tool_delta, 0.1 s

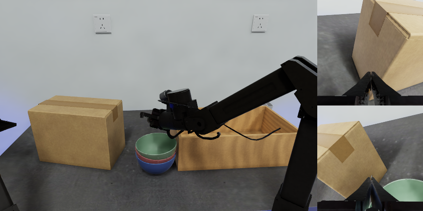R -31 328 674, -61 33 72, 77 45 45, 0. L -527 361 703, 60 38 71, 80 -26 -54, 0. Camera 521, 0 38 93, 100 0 0

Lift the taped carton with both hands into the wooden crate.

R496482531503496496500 L515492518496497501500
